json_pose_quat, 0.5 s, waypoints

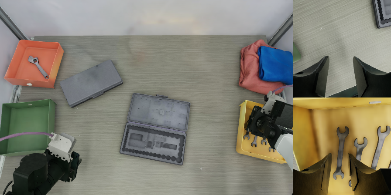R 348 -417 21, 50 -12 -86, -30 -95 -4, 29. L 211 238 134, 68 -27 -68, -37 -93 0, 45. Camera 135 -7 863, 37 1 -93, 1 -100 0
{"right": {"position": [0.348, -0.417, 0.021], "rotation": [0.022, 0.952, -0.150, 0.265], "gripper": 0.029}, "left": {"position": [0.211, 0.238, 0.134], "rotation": [0.074, 0.901, -0.174, 0.391], "gripper": 0.045}}

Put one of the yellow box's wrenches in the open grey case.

{"right": {"position": [0.341, -0.415, 0.045], "rotation": [0.023, 0.950, -0.146, 0.275], "gripper": 0.006}, "left": {"position": [0.211, 0.237, 0.134], "rotation": [0.075, 0.900, -0.174, 0.392], "gripper": 0.044}}
